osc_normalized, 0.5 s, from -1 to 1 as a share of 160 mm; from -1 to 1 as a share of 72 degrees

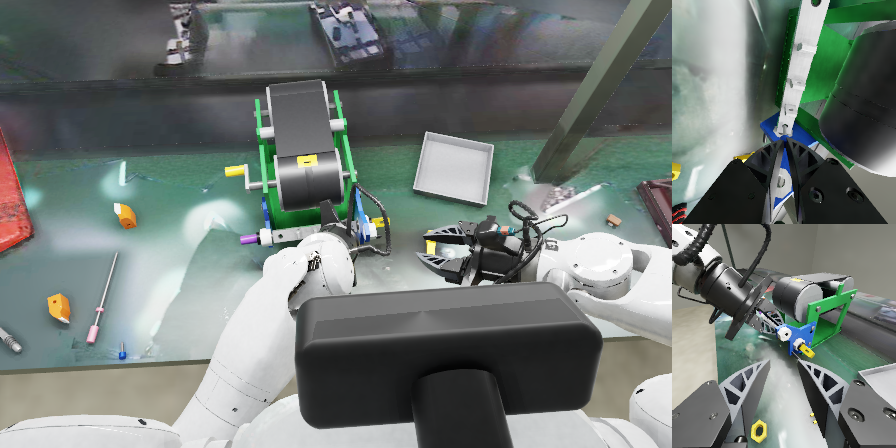R 361 -131 169, 44 78 -44, 87 -49 0, 35. L 428 -1 125, 64 -27 -72, 76 27 59, 11. Camera 11 48 872, 50 -3 -87, -5 -100 0

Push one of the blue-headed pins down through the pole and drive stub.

[0.000, 0.000, 0.000, 0.000, 0.000, 0.000, 0.21, 0.033, 0.001, -0.043, -0.006, -0.007, 0.000, 1.00]
